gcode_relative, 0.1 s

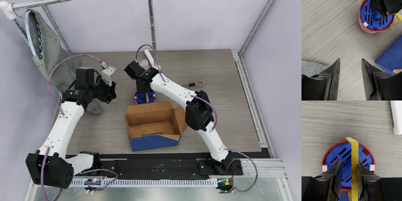R 387 61 114, 57 4 -82, 10 -99 2, 24. L 302 211 211, 62 -45 -65, -58 -81 0, 36. Camera -175 17 950, 51 1 -86, -1 -100 -2

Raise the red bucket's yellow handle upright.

T1 G91 G1 X-1.5 Y-0.7 Z-0.9 A-0.3 B0.3 C0.4 S24.5
T2 G91 G1 X0.0 Y0.0 Z0.0 A0.0 B0.0 C0.0 S35.8
